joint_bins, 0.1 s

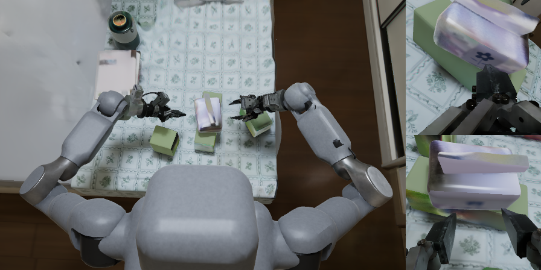R joints -24 43 -19 83 9 3 -61, 487 -95 174, 7 70 -71, 95 16 26, 52. L joints 33 -44 14 -83 -42 29 50, 463 95 168, 13 -82 -56, -81 -41 42, 0. Camera 19 -7 1353, 29 2 -96, 5 -100 0

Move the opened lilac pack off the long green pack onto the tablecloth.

128 132 126 124 125 130 131 149 128 124 130 132 130 126 127 0
